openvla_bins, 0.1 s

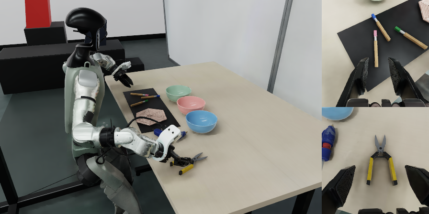R 58 167 913, 66 30 70, 57 41 -71, 82. L -161 -119 1428, 72 68 13, -24 42 -87, 34. Camera 628, -1 -88 -47

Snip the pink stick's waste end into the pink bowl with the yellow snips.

128 128 128 127 129 128 255 128 129 129 129 126 131 98
